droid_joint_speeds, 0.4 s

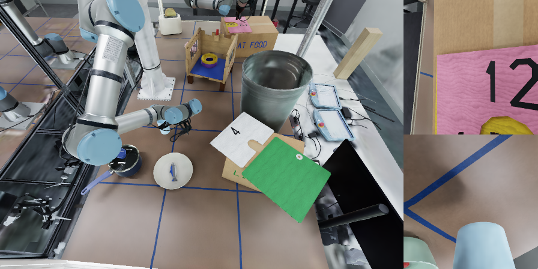R joints 34 -104 116 -88 155 81, 140 -455 109, -70 15 -70, -47 -83 29, 68. L joints -70 -119 -92 -58 258 -27, 628 643 286, -8 58 -81, 12 -80 -59, 30. Camera 413 -1126 991, -3 57 -82, 100 5 0

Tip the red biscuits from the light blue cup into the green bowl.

[0.05, 0.18, 0.06, -1.26, -0.14, -1.58, 0.68, 0.00, 0.00, 0.00, 0.00, 0.00, 0.00, 0.66]
